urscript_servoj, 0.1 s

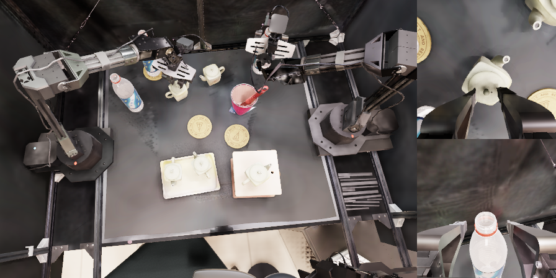R joints -20 1 33 -76 75 122, 310 -229 215, 90 -25 -36, -27 -96 0, 52. L joints 31 16 8 1 63 -32, 221 112 92, 0 0 -100, -51 -86 0, 25. Camera -273 28 933, 30 -2 -95, -10 -100 -1
servoj([-0.3510, 0.0199, 0.5800, -1.3216, 1.3036, 2.1324]) # right
rq_move(4) # right
servoj([0.5393, 0.2853, 0.1469, 0.0250, 1.1038, -0.5605]) # left
rq_move(135) # left

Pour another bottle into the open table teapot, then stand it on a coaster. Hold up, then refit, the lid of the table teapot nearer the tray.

servoj([-0.3802, 0.0295, 0.5837, -1.3396, 1.2713, 2.1382]) # right
rq_move(0) # right
servoj([0.5396, 0.2926, 0.1501, 0.0248, 1.0964, -0.5641]) # left
rq_move(139) # left
